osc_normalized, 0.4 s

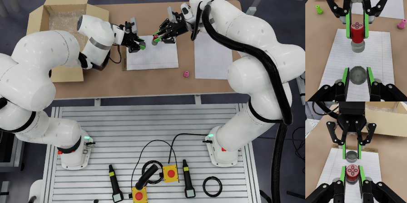R 483 -48 131, -15 88 -46, 99 17 0, 24. L 470 29 92, 13 -73 -67, -98 -18 0, 36. Camera -163 -23 1069, 31 0 -95, -1 -100 0

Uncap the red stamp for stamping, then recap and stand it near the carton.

[0.043, -0.075, 0.037, 0.003, 0.002, -0.002, 1.00, 0.044, -0.224, -0.039, 0.000, 0.000, 0.000, 0.99]
